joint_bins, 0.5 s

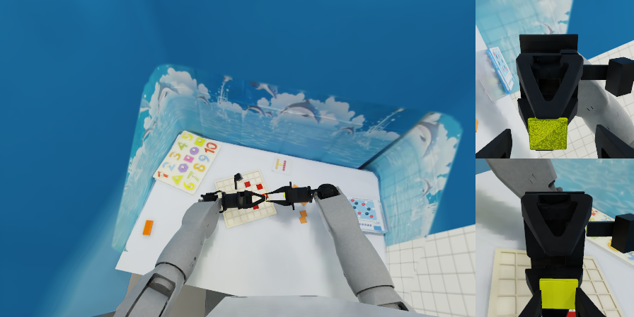R joints 2 -11 7 75 6 36 80, 438 -57 134, 1 98 -21, 94 6 33, 23. L joints 7 11 -26 -55 38 34 82, 435 -35 134, -1 -98 21, -34 20 92, 59. Torso joints -111. Base. Head 0 60. Camera 162 59 913, 50 0 -87, -2 -100 -1

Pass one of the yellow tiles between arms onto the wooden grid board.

128 128 128 128 128 128 128 58 128 127 128 130 128 128 128 131 128 128 128 128 128 128
